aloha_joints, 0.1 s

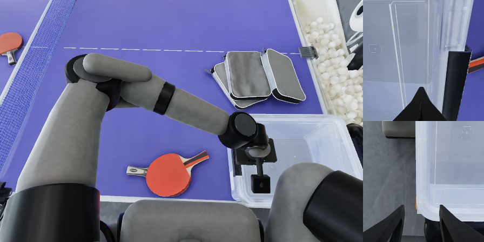R joints -42 137 -71 -104 4 -54 -47, 89 -487 249, -1 25 -97, 100 4 0, 40. L joints -82 5 -88 -118 -13 17 -68, 203 -185 188, 0 -9 -100, -3 100 -9, 0. Camera 49 12 775, 42 2 -91, 4 -100 0
[-1.429, 0.092, -1.536, -2.054, -0.235, 0.294, -1.188, 0.00, -0.724, 2.389, -1.237, -1.812, 0.076, -0.941, -0.819, 0.44]

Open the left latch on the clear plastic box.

[-1.428, 0.094, -1.544, -2.050, -0.239, 0.294, -1.187, 0.00, -0.734, 2.404, -1.247, -1.823, 0.072, -0.953, -0.816, 0.45]
